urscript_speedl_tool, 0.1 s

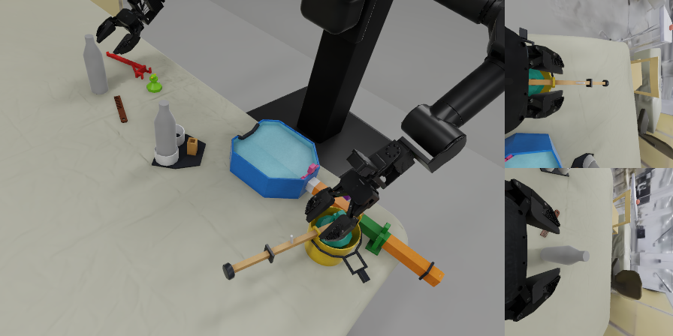R -426 706 1173, -56 50 -66, -77 -1 64, 82. L 247 718 508, -61 72 -33, -48 -1 88, 43. Camera 865, 9 72 69, 99 -13 0

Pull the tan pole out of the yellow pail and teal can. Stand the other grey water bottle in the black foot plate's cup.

speedl(in_tool([-0.032, 0.024, 0.039, 0.00, 0.00, 0.00]), a=5) # right
rq_move(0) # right
speedl(in_tool([0.000, 0.000, 0.000, 0.00, 0.00, 0.00]), a=5) # left
rq_move(124) # left
